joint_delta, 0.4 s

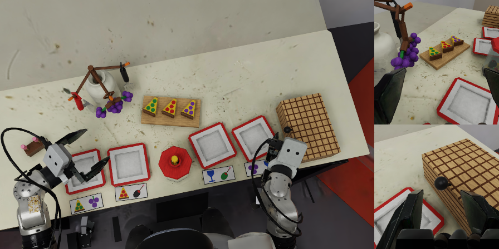R joints 5 -17 -33 -51 45 61 -30, 231 -309 93, 78 -46 -43, -51 -86 0, 40. L joints -14 48 14 -7 -34 24 -61, 294 149 136, 50 -84 -22, -86 -51 0, 82. Camera 68 -26 935, 28 -6 -96, -20 -98 0

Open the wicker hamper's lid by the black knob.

R483488520539479475506499
